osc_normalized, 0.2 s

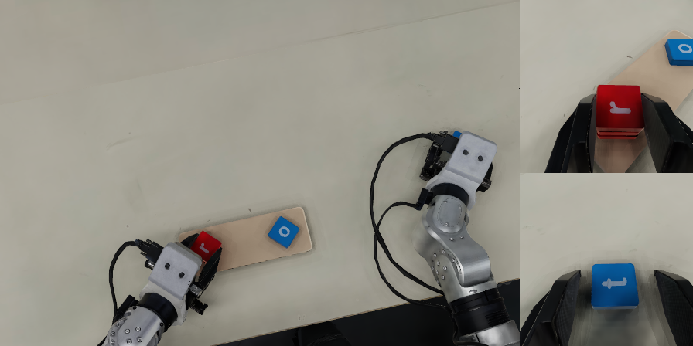R 329 -343 13, 71 -52 -48, -59 -81 1, 56. L 261 41 40, 62 -63 -47, -71 -71 1, 31. Camera 108 0 1013, 24 -5 -97, -21 -98 0

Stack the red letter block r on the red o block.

[0.002, -0.001, 0.001, 0.000, 0.000, 0.000, -0.36, 0.000, 0.000, 0.000, 0.000, 0.000, 0.000, 0.57]
